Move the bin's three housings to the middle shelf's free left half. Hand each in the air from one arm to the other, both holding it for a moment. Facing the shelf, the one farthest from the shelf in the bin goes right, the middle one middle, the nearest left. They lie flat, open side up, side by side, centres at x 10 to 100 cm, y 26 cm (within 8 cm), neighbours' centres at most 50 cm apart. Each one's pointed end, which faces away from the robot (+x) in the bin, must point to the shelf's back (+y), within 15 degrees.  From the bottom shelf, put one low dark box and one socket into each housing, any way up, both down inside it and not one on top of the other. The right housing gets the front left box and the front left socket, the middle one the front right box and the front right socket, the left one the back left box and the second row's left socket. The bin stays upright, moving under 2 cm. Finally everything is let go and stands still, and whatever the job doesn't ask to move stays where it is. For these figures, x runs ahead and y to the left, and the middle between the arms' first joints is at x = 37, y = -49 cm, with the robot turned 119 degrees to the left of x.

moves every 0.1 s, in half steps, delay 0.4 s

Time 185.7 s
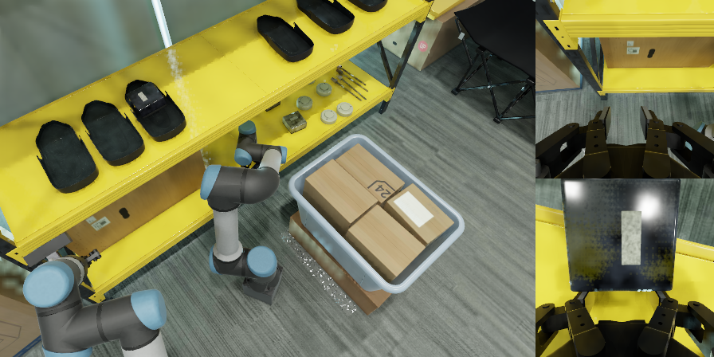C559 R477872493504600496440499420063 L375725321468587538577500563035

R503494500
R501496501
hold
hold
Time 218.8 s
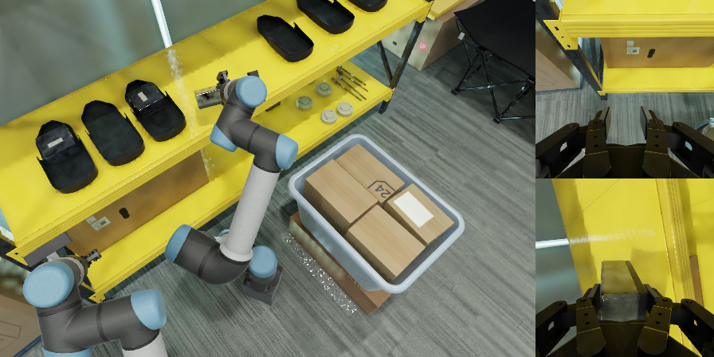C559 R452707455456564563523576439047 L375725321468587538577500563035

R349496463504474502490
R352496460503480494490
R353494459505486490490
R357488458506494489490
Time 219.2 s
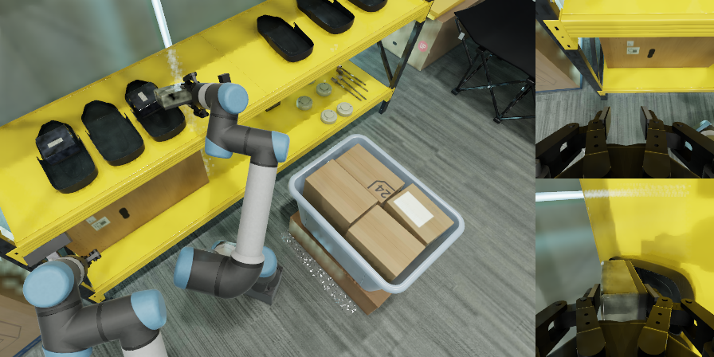C559 R428705453439554558522582447047 L375725321468587538577500563035

R359486459506498489490
R380486464506502492490
R396486471506504492490
R429488479506506495490
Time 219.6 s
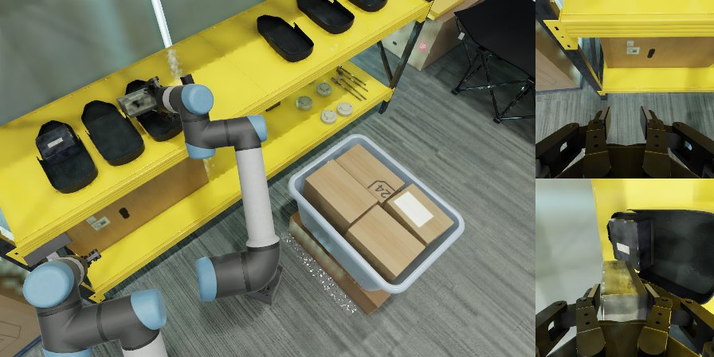C559 R401705446434555551531582452047 L375725321468587538577500563035

R445490482504504496490
R475494491
R489494494
R500496497
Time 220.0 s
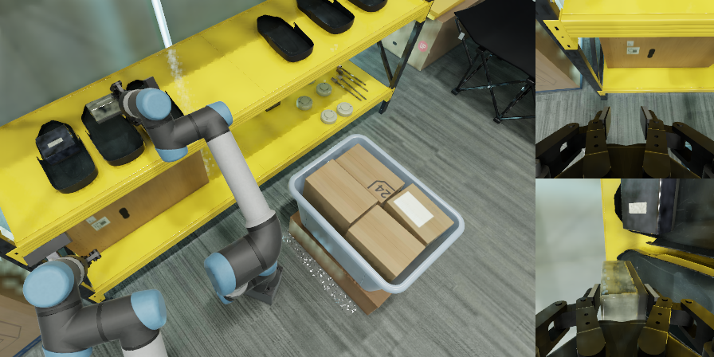C559 R378703440439557554536582455047 L375725321468587538577500563035

R500496497
R500496497
R501496499
hold
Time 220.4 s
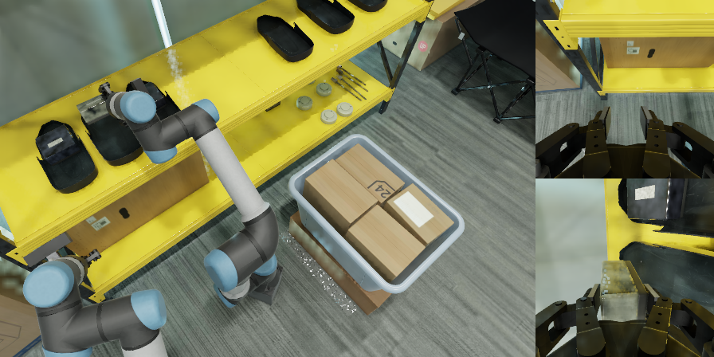C559 R375702439440557555536582455047 L375725321468587538577500563035

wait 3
R491512511
R482522522
R469542543
R461552555
R461558555500498500490
R466554545
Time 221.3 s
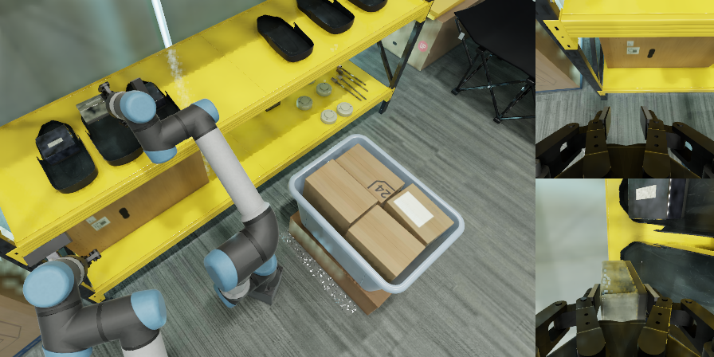C559 R374703440439557556536582456047 L375725321468587538577500563035

R478550532
R482548525
R490546515
R491546511
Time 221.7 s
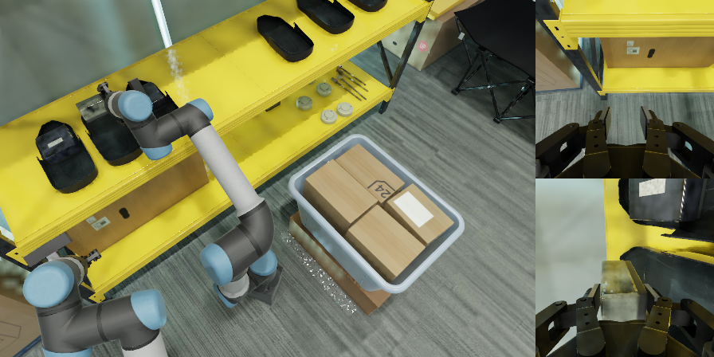C559 R367712449439556555536582456047 L375725321468587538577500563035

R494544508
R497538506
R500520497500494489516
R503506489502488479516
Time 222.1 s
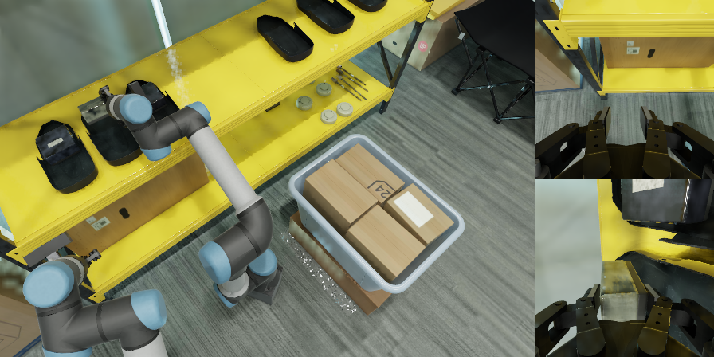C559 R365720452439557555536582456047 L375725321468587538577500563035

R502506490495488474532
R497520497488494478526
R499530496484500482522
R503530489486500485510
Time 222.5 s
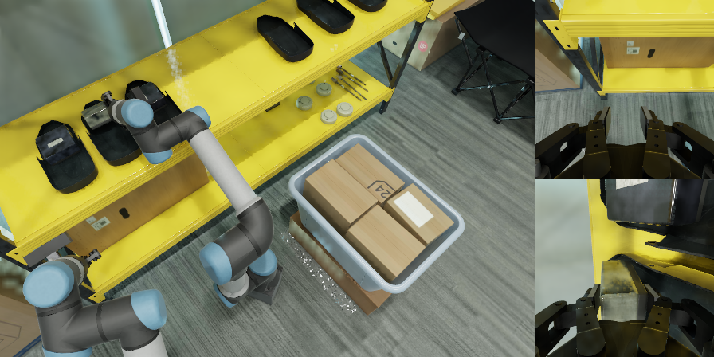C559 R364724452440559554540581457049 L375725321468587538577500563035

R514518479492500491506
R518504475495500494500
R521480473
R521464473
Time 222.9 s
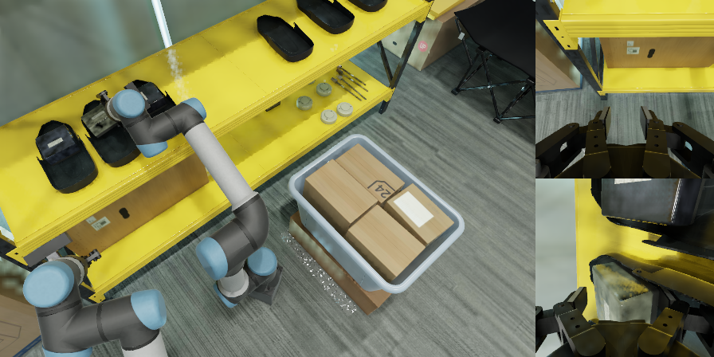C559 R365728450447571547553571453085 L375725321468587538577500563035

R513470482
R507486490
hold
hold
